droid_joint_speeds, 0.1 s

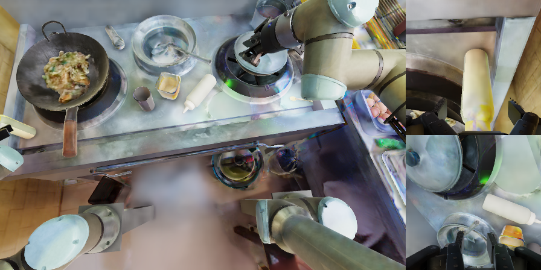R joints 88 -101 118 -138 -72 -64, 515 -164 306, 49 30 -82, -84 43 -34, 34. L joints 130 -83 142 -187 -116 29, 353 695 133, 70 4 -71, -6 100 0, 83. Camera 82 16 753, 32 -6 -94, -6 -100 4

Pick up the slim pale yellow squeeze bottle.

[0.00, 0.00, 0.00, 0.00, 0.00, 0.00, 0.61, -0.10, 0.30, -0.06, -0.28, 0.06, -0.09, 0.06]
